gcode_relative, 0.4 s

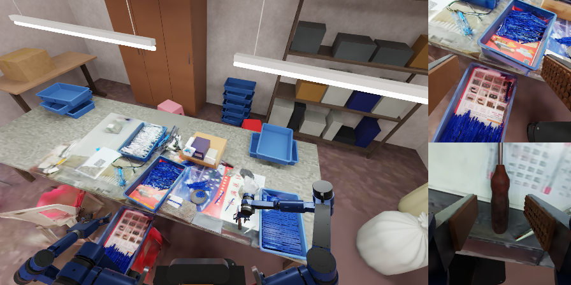R 400 -245 43, 1 0 -100, -7 -100 0, 46. L 315 521 337, 77 -7 -64, -1 -99 11, 75. Camera -105 -18 1298, 71 -3 -71, -1 -100 3

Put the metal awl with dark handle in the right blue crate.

T1 G91 G1 X-0.1 Y0.2 Z-4.1 A0.0 B0.0 C0.0 S48.1
